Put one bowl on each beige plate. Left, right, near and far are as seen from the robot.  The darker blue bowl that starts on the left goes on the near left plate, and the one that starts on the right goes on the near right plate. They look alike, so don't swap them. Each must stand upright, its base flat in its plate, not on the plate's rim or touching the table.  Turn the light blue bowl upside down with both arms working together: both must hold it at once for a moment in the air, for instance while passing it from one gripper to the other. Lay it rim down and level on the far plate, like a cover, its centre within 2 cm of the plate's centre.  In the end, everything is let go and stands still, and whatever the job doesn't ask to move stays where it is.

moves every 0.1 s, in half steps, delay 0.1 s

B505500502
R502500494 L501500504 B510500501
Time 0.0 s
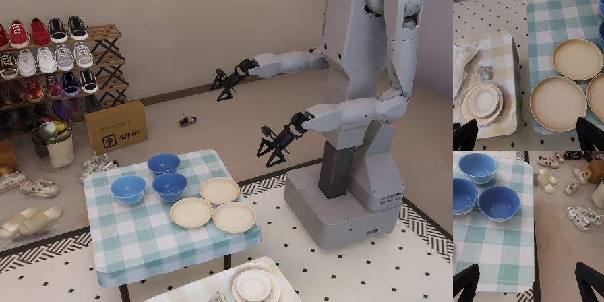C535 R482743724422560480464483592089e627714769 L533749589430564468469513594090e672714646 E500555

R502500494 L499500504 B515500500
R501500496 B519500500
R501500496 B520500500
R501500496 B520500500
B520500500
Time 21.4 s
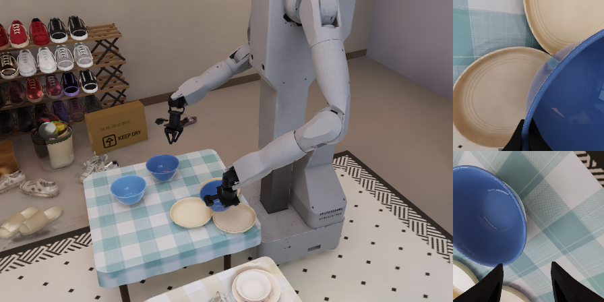C535 R427801702487595471541532586044e526709759 L497810588488595530462468587004e589693562 E500555

R498500506 L518494472499504502496
R496498505 L523498483501506503496e504474470
L526500486e502472469
R503502497 L520498484499504502496
L508494482
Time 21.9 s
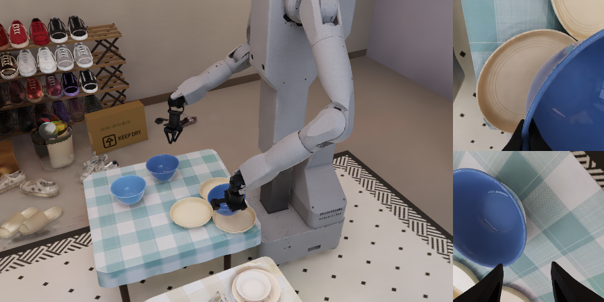C535 R427801703487595471541531586044e525708761 L505810582490595531466468588004e592687556 E500555

Re490492516 L506496483497502501496
Re490492516 L510498491
R496498505 L510500495500504500496e495484483
R495496502 L512500496e494482481
R501500496 L508496488
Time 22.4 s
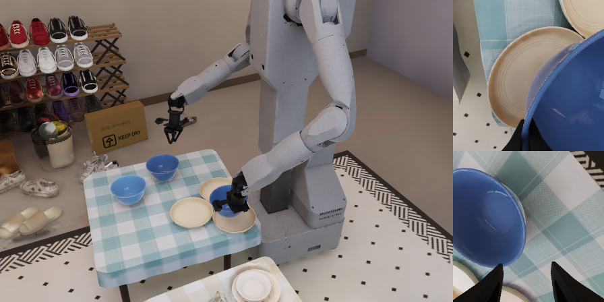C535 R426800703487595472541531586044e524707762 L508810580491595530468468589004e592685553 E500555

R503502497 L496494486
L497498497
L496498505
L497498503
L497498503
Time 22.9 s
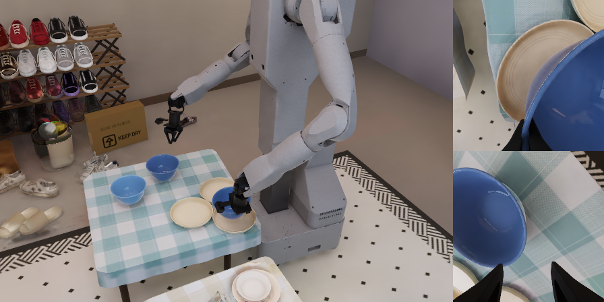C535 R427801703487595472541531586044e524707762 L509809577491595529468470590004e592683551 E500555

L496500505
L499500504
hold
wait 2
R500512494500502500500 L503512503
R498524489 L504524506
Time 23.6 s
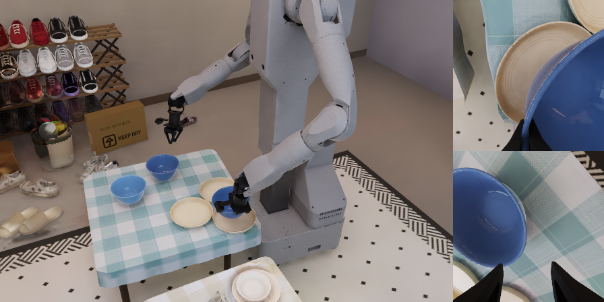C535 R427801703487595471541532586044e524708762 L508809577490595529468469590004e592683552 E500555

R496546480502502501500 L509542505
R494560468 L507552509
R497540473 L506538508
R495534479 L502528507
R491534484 L497522503e482506504
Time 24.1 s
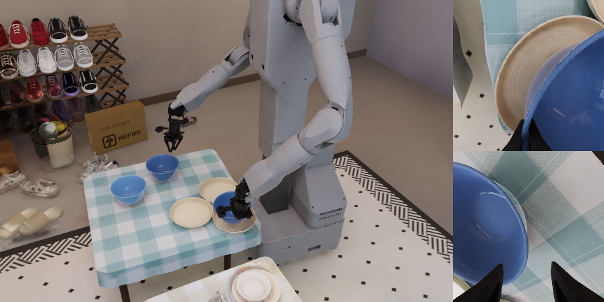C535 R426811697486595471541532585044e519709754 L510818580491595530468468589004e589687556 E500555

R491538490 L496520492e480504502
R495532485 L490510492
R498528482 L495506496
R498522487 L498506495
R497516490 L499504496
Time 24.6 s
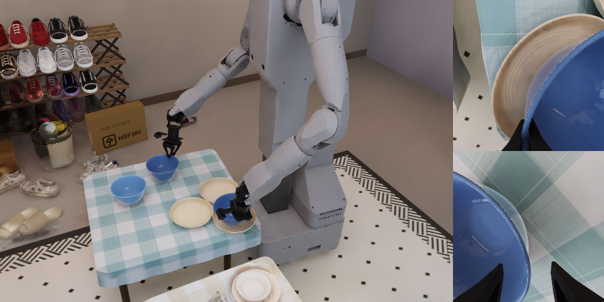C535 R424819696486595472542531585044e515709749 L509821579490595530468469589004e587688556 E500555

R498516493 L499504496
R499512496 L501504498
R500510494 L501504498
R501512492 L501504498
R501514492 L501504496e490494492
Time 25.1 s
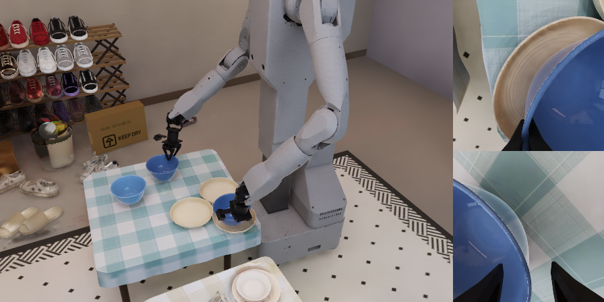C535 R424822695486595472542531585044e513709746 L509821578490595530468468589004e587688556 E500555

R500508494 L501504496498502499540e489494494
R499504496 L498500495498502499540
L501500496500500500533
L508504501501500498512
R504500495 L508504501
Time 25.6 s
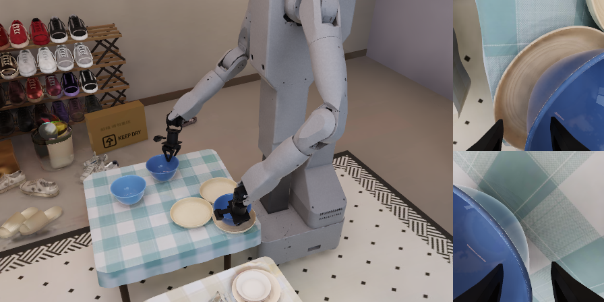C535 R423823695486595472542531585044e512709745 L507821578489595529469469590044e585688556 E500555

R503500497 L504502499
R503502497
hold
hold
hold
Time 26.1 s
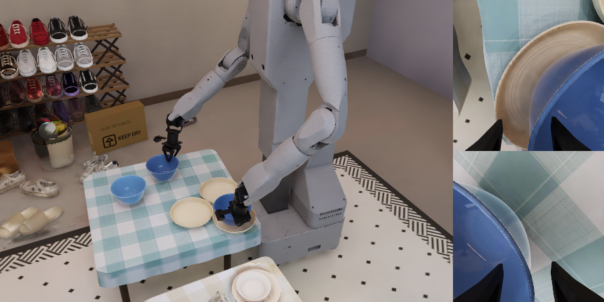C535 R423823694486595472542531585044e512709744 L508822578489595529468469590044e585688556 E500555

hold
hold
R501500503500500500460
R501500503500502500460
R499498502500502500470
R498498499500500500491
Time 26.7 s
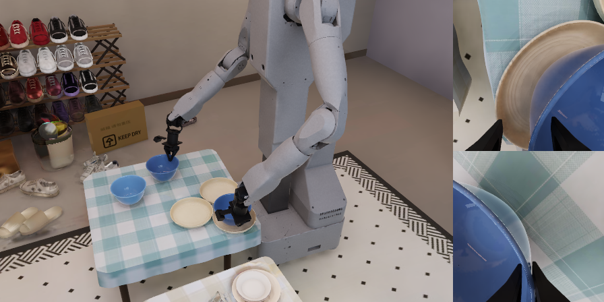C535 R423823694486595472542531585006e513709744 L508822578489595529468469590044e585688556 E500555

hold
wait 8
R500486500
R502474501
R505450493
R509436499499496502499
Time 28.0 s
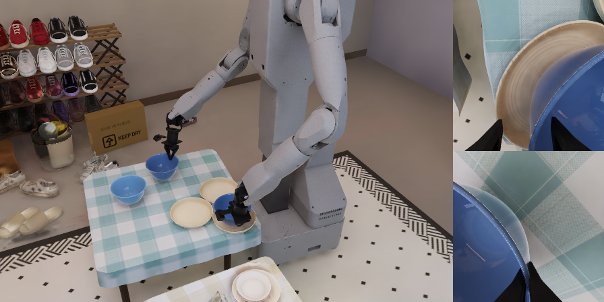C535 R424818693486595472542531585002e515709747 L508822578489595529468469590044e585688556 E500555

R530436487499488502499
R551444475498480499499
R567470466498476499499
R572492464500474500499
R572502464500474500499
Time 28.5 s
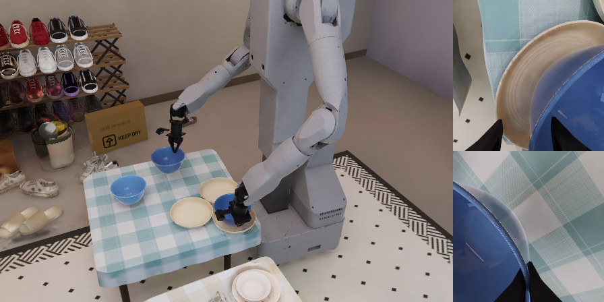C535 R434808687489595471528531591002e523709755 L508822578489595529468469590044e585688556 E500555

R570502463498476499499
R563500465498476499499
R562502467500474500499
R540498476500482500499
R541498474498484499499
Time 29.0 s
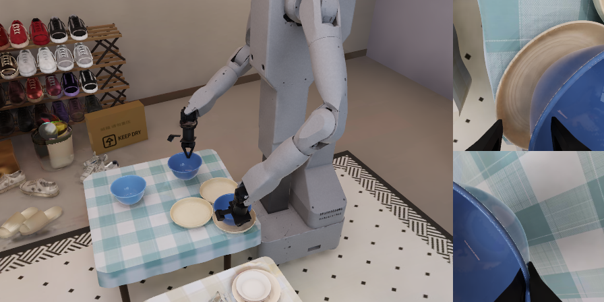C535 R451809678497595469509531595002e527709758 L508822578489595529468469590044e585688556 E500555

R550500471499480502499
R564500461499474502499e496494518
R548500470498482499499e488492517
R543500475498484499499
R533496478499482502499
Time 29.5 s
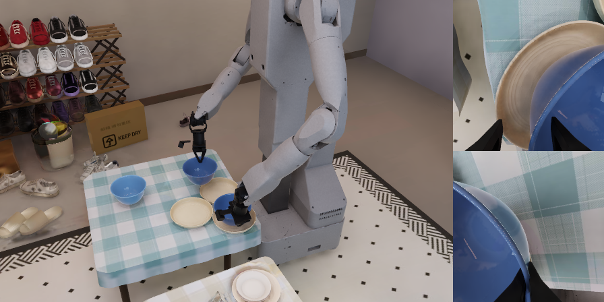C535 R465810671503595469494531595002e528709760 L508822578489595529468469590044e585688556 E500555

R545494467499476502499
R543498468498482499499
R538498471498486499499e483494505
R529498476498488499499e477494507
R522494480497488501499
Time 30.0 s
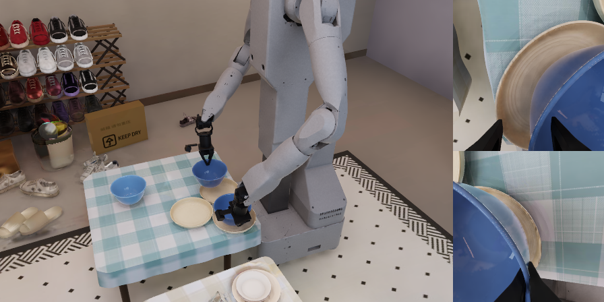C535 R477810664508595470478531592002e526709760 L508822578489595529468469590044e585688556 E500555

R508494488499492502499
R512498489499492502499
R515498488500494500499e480494504
R514498490500494500499e475492506
R503496492499494502499
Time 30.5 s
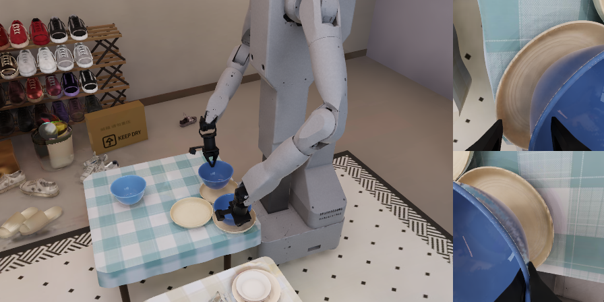C535 R481810662510595470473531591002e524708761 L508822578489595529468469590044e585688556 E500555

R493496495
R503496492499496502499
R510498491e482494502
R508498494e482494502
R494496498
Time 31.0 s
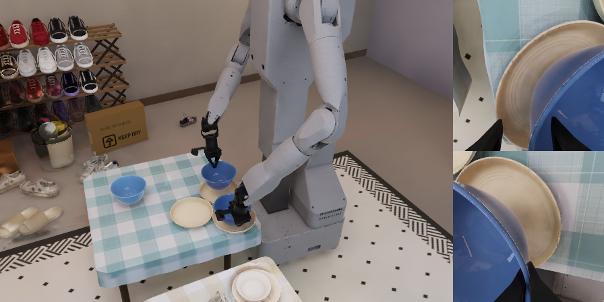C535 R484811660511595471469531590002e521707761 L508822578489595529468469590044e585688556 E500555

R484496503
R489498500
R496498499
hold
hold
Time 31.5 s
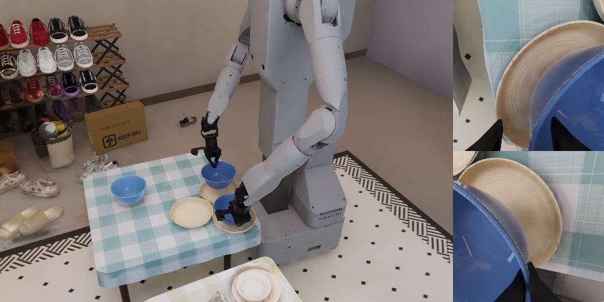C535 R482810660510595471469531590002e520707761 L508822578489595529468469590044e585688556 E500555

R500510500
R501522498
R503534499499500497499
R508536496
R509530493
R506518494
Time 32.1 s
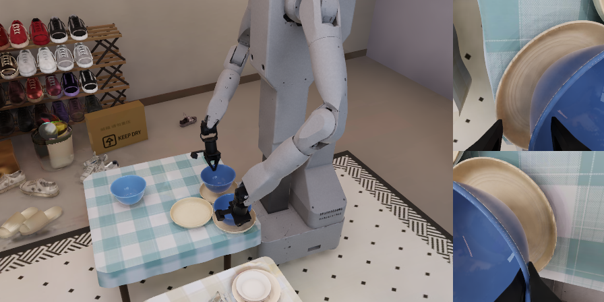C535 R482817662510595470470531590002e519707759 L508822578489595529468469590044e585688556 E500555

R505514493e486498493
R502514494e484498492
R497514497
R494514500
R501508498
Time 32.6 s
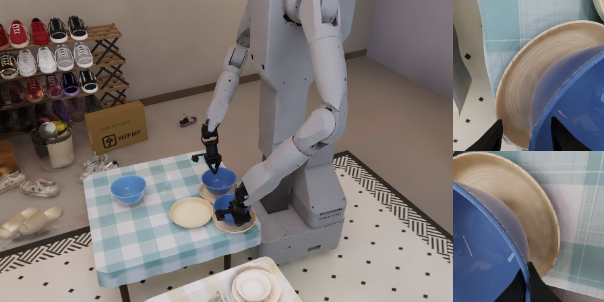C535 R482821661510595470470531590002e518708757 L508822578489595529468469590044e585688556 E500555

R505506493
R507508492
R506508494
R503504497
R503500499500498500540
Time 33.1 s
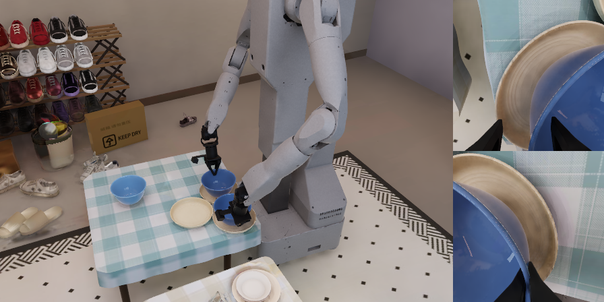C535 R482822661510595470470532590002e517708756 L508822578489595529468469590044e585688556 E500555

R503500497500498500540
R503500499500498500534
R503500499500500500513
hold
hold
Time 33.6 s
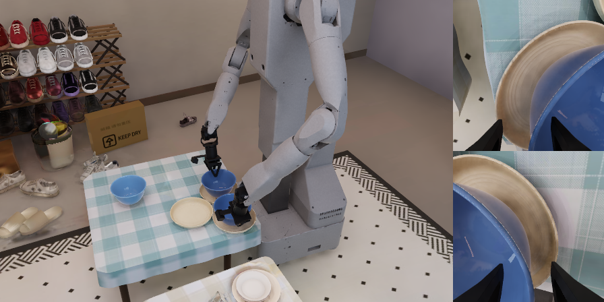C535 R482822660510595470470532590044e517708756 L508822578489595529468469590044e586688555 E500555

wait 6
R499488504 L501486496
R497476508 L503474492
R493452514 L506450489
R484440533502498501500 L509434475500500500500
R474438533504490506500 L505426472505498504506
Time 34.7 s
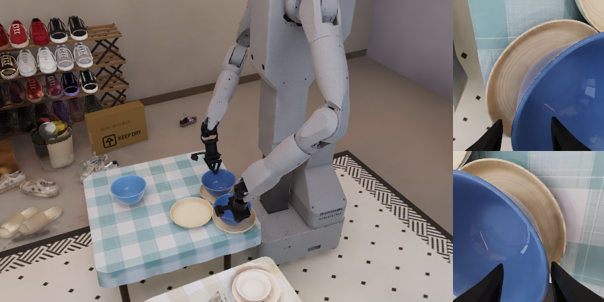C535 R481813660510594469469533589044e516706759 L508814579489594531469467589044e588684552 E500555

R463442527506484508500 L499428478507498505506
R450460510505476510500 L488444498513498507508
R434474494504470514500e426476493 L476456513518498508505
R422484486505466517500e412474478 L467466520522496510506
R416486486506464519500 L464468525524496510500
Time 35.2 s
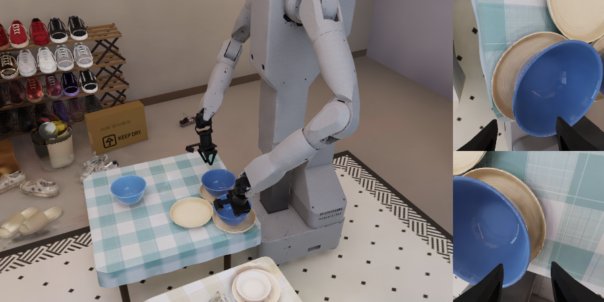C535 R474806661509596475448527581044e506701763 L504800576482589541469455584055e592677546 E500555

R404488490508464520500 L462470523522496510506
R410490485508466520500 L462472518520496509505
R422490481507466517500e414462461 L457468519519496511507e482496496
R429490477505464515500e413458459 L457468521521496512505e480496495
R420488481507462517500e411454456 L454466518521496512506
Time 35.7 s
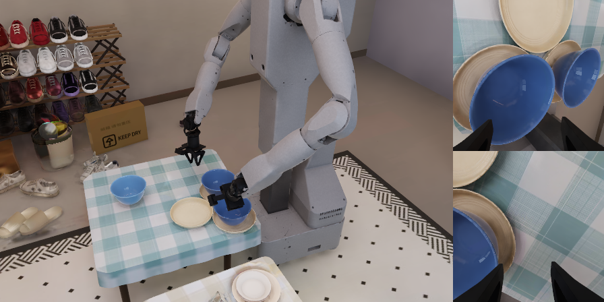C535 R458805660503598482425514565044e491696756 L496793582475579556470438573063e590677545 E500555

R402486483509460522500e416452449 L457470515519494511500
R396482476507460522500e421452447 L459472520519494511506
R398480471505460521500e432456447 L460472524521496512505
R406480471505462521500 L458470523521496512507
R417484475506466519500 L457470521521494512504
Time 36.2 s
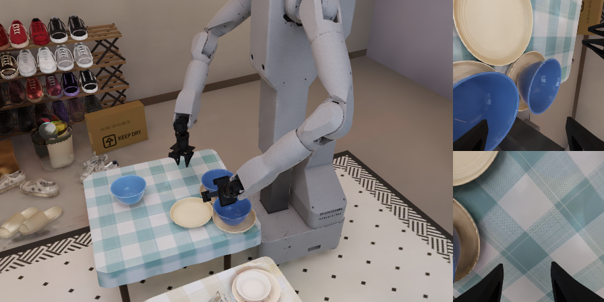C535 R439803655493599488406497533044e474686745 L487786588465563569474422558073e586678546 E500555

R423488477505466517500 L457468521521494512506
R427490479505464517500 L459470522521496512500e475508506
R425486478507464517500e488492462 L459470522521496512507e473508505
R422484475507466517500e497500465 L454466518519496511505
R427490479505468517500 L455468520521496512506
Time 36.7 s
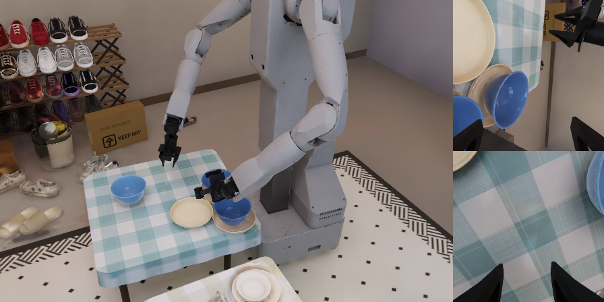C535 R421800650482598489402482501044e467681735 L477778592457545578480411540082e581681549 E500555

R443502487505466515500 L458470523521496512500
R465498492503478510500 L472482514513496507500
R460490488503482510500e508510484 L476484513511496506505
R455490484503480510500e513514481 L476482513513498507505
R456500491505480510500 L475482512513498507500
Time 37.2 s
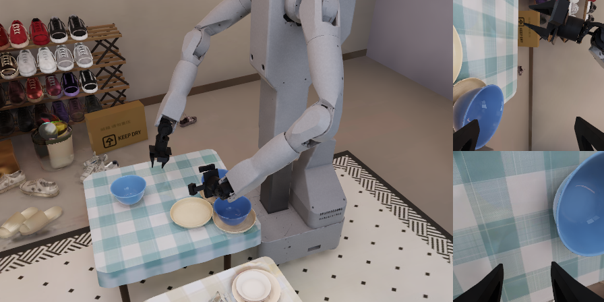C535 R412800647476596488406474480044e466680729 L471773597452532582485405528088e578684551 E500555

R487510502505488504500 L483488507507498505500
R487502495503490503500e513514492 L486488510507498505500e484496498
R479496493501490504500e517516495 L487488508508498503500e482496496
R480500497501492504500 L482488502505500504500
R490506503504492501500 L481486500504498506500
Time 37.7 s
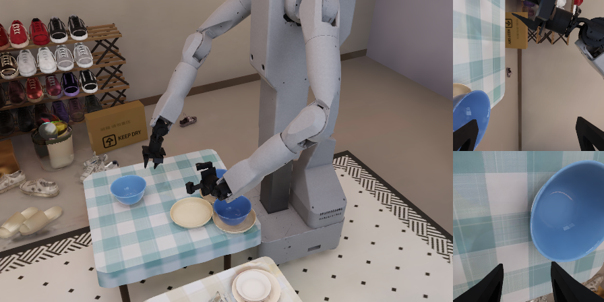C535 R405799645472595487410469468044e468682725 L467770599450524584487403520089e574684552 E500555

R489504500503490503500 L484490503505498504500
R485498495501490504500e513514494 L488492509507500505500
R479494493501492504500e515514493 L490492509505500504500
R487502500 L492494506
R502508505 L495496502
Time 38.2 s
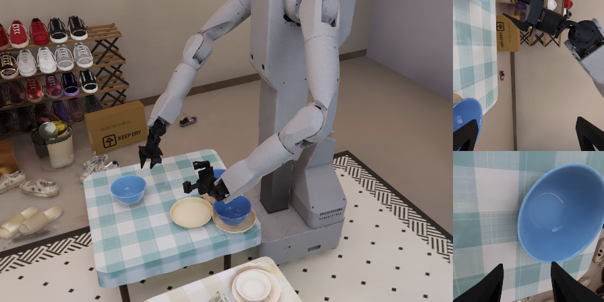C535 R401799645470594487414467462044e469683724 L464769599449519584490402516089e573685553 E500555

R506504502 L497498501
R503502503
R501502504
R501502504
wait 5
R499512497
R498526495
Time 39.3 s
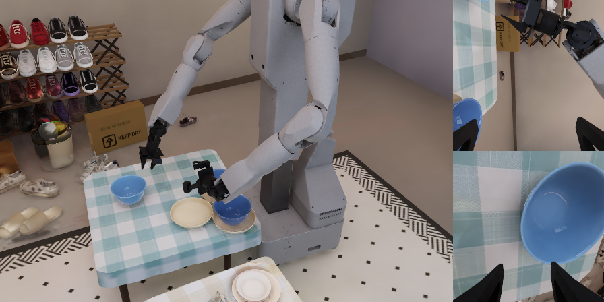C535 R402800645470595487414468462044e471685720 L464768599449519584490402516089e573685553 E500555

R495550490
R500568481500498500500
R500570477
R500562475e583530330
R496548475e561532369
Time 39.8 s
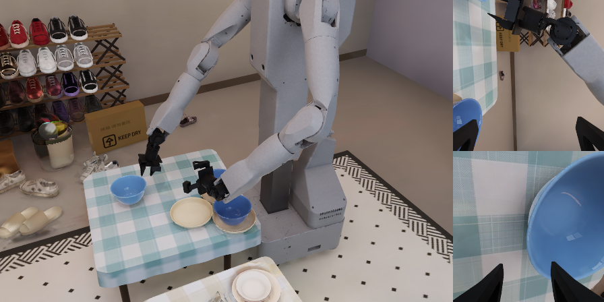C535 R400813645471595488414469461044e478689704 L464768600449519584490402517089e573686553 E500555

R496550482e539542412
R500548487e518544455 L504512495
R500542489 L505510493
R494534500 L503502499
R490524505 L502498505
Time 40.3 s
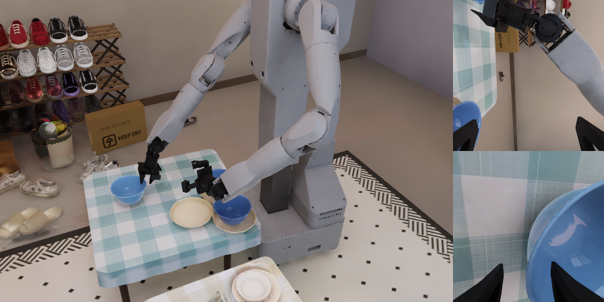C535 R399820641471595487414468461044e484696691 L463768599449519584491402516089e576690549 E500555

R491520501 L501496504
R492518499 L501494503
R492518499 L500496500
R492506499
R496498501
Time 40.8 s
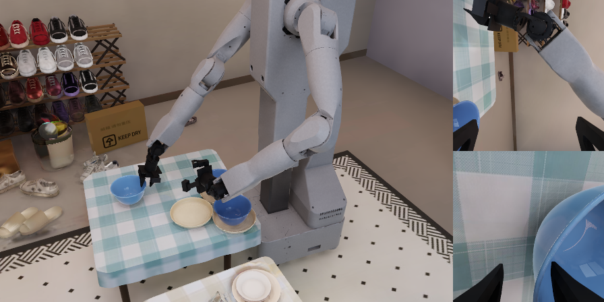C535 R399824641471595487414468461044e484700692 L463768600449518584491402516089e577692548 E500555

R493496508
R490502518 L499498504
R493502508
R498500495
R501500490
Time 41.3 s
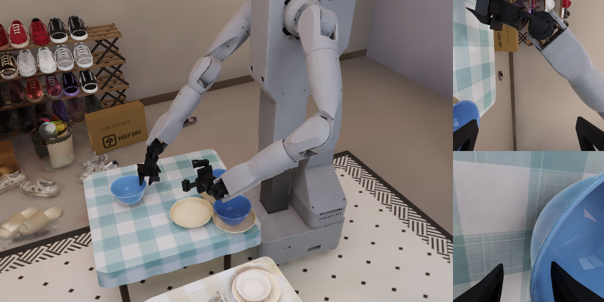C535 R398823643470595487414468461044e480701699 L463768600449518584491402516089e578693547 E500555

R500502494
R499502497
hold
R497504501
R500504500
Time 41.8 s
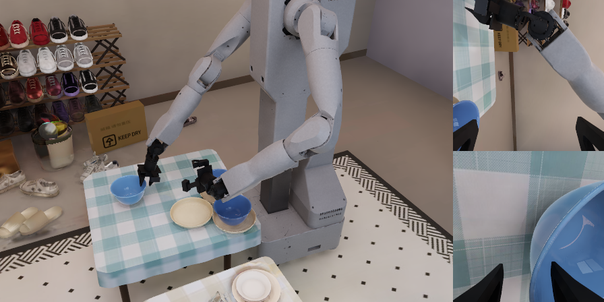C535 R398823642471595487414468461044e480701699 L463767600449518584491402516089e578693547 E500555

hold
hold
R497504501
R499504502
R499504504
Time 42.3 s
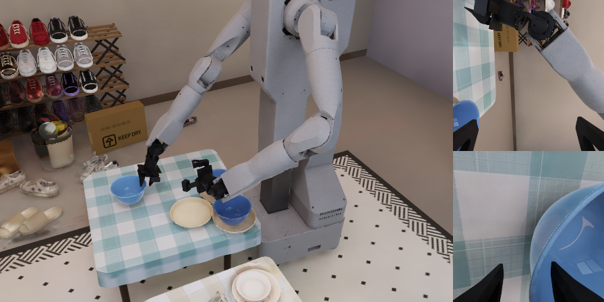C535 R398823642471595487414468461044e480701699 L463767600449518584491402516089e578693547 E500555

R501504498
R500504500
hold
hold
R501504498
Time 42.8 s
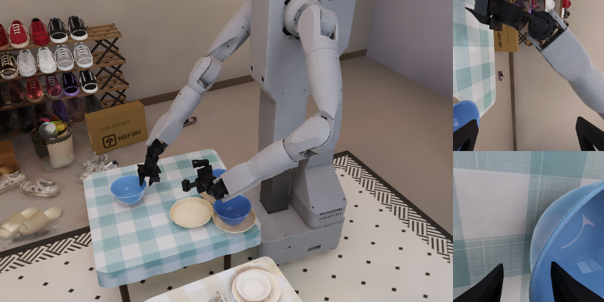C535 R398823642471595487414468461044e480701699 L463767600449518584491402516089e578693547 E500555

hold
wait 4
R500504500500500500460
R500504500500500500460
R500504500500500500471
R500504500500500500491
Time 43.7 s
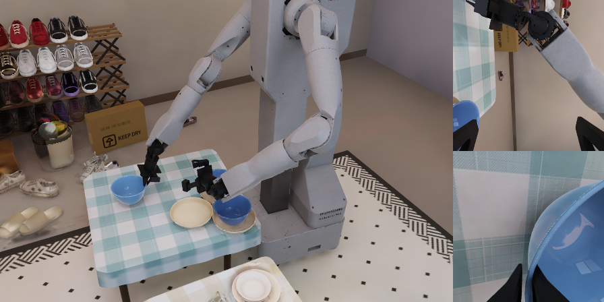C535 R398823642470595487414468461003e480701699 L463767600449518584491402516089e578693547 E500555

hold
R500504500
R500504500
R499504502
R502504501
R502504501
hold
R497504501
R499504502
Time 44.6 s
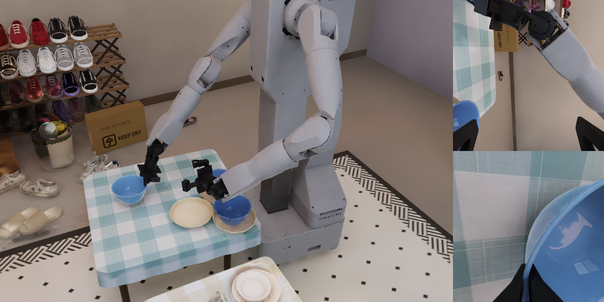C535 R398823641471595487414468461003e480701700 L463767600449518584491402516089e578693547 E500555

R500492500
R499478502
R501464504497500497497
R493470513
R493460513494500498497
R508450507486502491497
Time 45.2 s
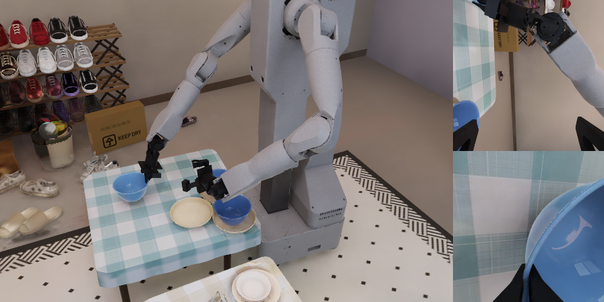C535 R399816643472595487413469462003e475700716 L463767600449518584491402516089e578692547 E500555

R528440499478502484497 Le491492490
R529450514475506481497 Le491492490
R536466523474506478497 L498500495
R550476522474504476497 L492496493
R557478518473504476497 L504506501
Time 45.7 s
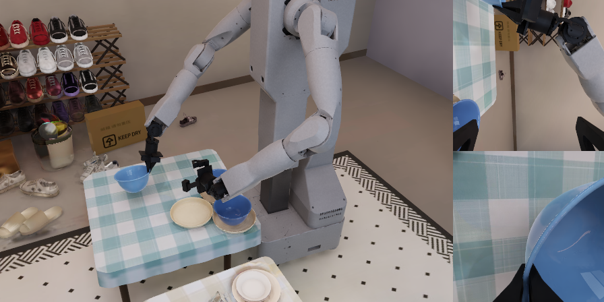C535 R407803642488593466407477471003e472699736 L463767600449519584491402516089e577691546 E500555

R557476512471504475497 L505508504
R554470510471504475497 L503506503
R551470511473504476497
R550468509473504476497 Le490494492
R549470511473504476497e535518550 Le489492490
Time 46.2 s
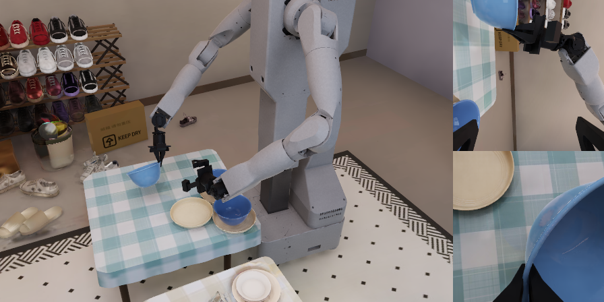C535 R421794644506582443403492479003e478701751 L463767600449518584491402516089e577691546 E500555

R552470510471504475497e539520547
R558474510471506475497 L496502499
R564478512473504474497 L499504502
R557474512471504475497 L502508507
R550472509470504477497 L497506509
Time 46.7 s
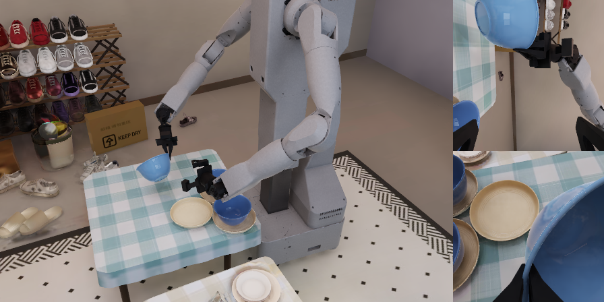C535 R433786645519563424402509483003e485704761 L463767600449519584491402516089e575690545 E500555

R542472506470506477497 L492510518502500501500
R544474507471504475497 L486512527
R543476504471504475497 L479514537
R541478504471504475497 L475514546
R539480505471506475497 L473516546
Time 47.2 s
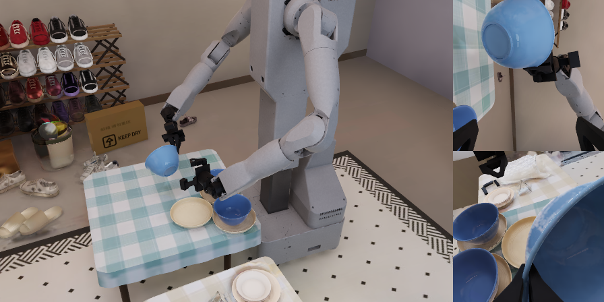C535 R442777646526536410405525483003e493707767 L459768605449518584492402516089e573692547 E500555

R539480505471506475498 L474516544
R537482504474504476498 L477516541
R534486501478502479497 L479514535
R527486497480502485497e532524492 L484514528501498498500
R512492496488502492498e522518493 L491512514
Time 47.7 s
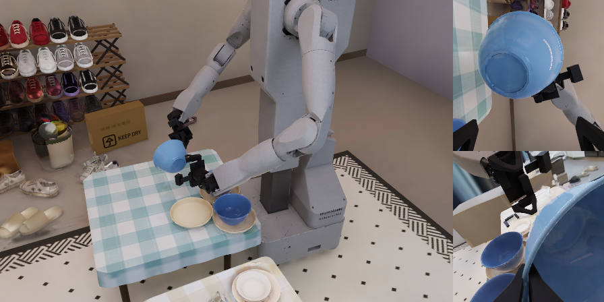C535 R449773649527514405410539480003e500710768 L455770613449517584492402515089e569696551 E500555

R513492494489502494497 L493510513e487502502
R514492496489502494497 L495512513e485502501
R513490498488502492498 L492510512
R516494497488502492497 L490510509
R512496496491500495497 L490508509
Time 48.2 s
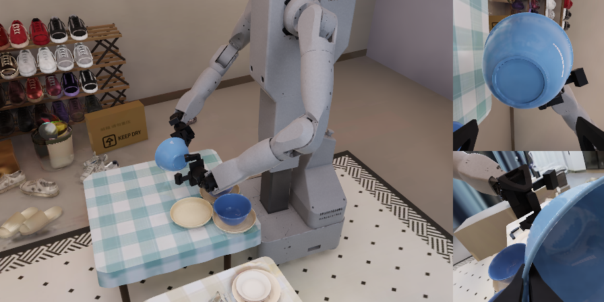C535 R452770649525504403412543479003e504712767 L453771617449518584491402515089e567697552 E500555

R510494497491500495497 L492508510
R510492497490500492497 L494510511
R503494497493502495497 L495510507
R503498497 L499508504
R501498496 L499506502
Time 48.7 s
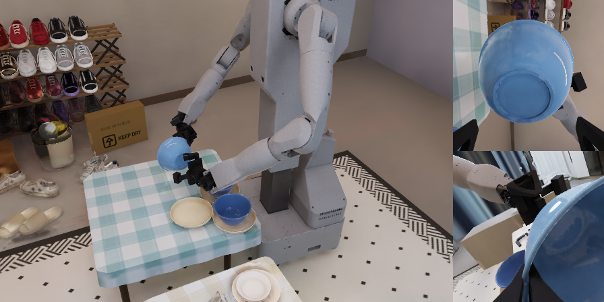C535 R454769649525499403414546477003e505713767 L452772619449517584491402515089e565698554 E500555

R499498496 L500508500
L500508500
L500506500
L498506499
L499506497
L501506498
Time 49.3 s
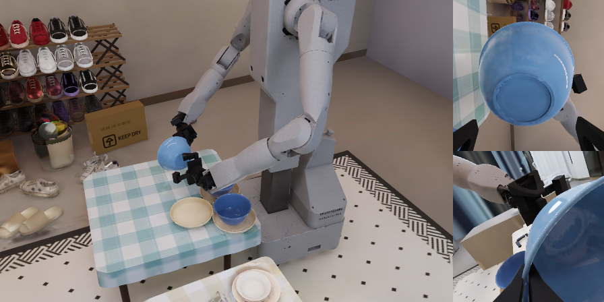C535 R453769649525498403414545477003e506713767 L452771619448518584491402515089e565698554 E500555

L500504500
hold
L501504503
hold
hold
L500504500
hold
L500504500
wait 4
L500504500
R502504501
hold
hold
R499504502
R499504502
R499504502 L498504506
R499504502 L494506511
R500504500 L489508519502500501500
